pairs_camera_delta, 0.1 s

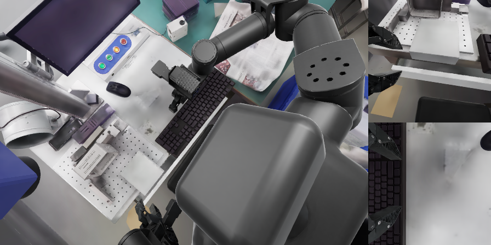R -3 -101 801, -4 13 99, 62 -78 13, 103. L -156 338 756, -40 -17 90, 74 53 42, 53. Camera 839, 0 -16 -99

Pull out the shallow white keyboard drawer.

R: position x=+0 y=+0 z=+0 rotation rx=+0.0 ry=+0.0 rz=+0.1 grip=+1 | L: position x=+4 y=+7 z=+5 rotation rx=-1.4 ry=-0.3 rz=+2.5 grip=-1
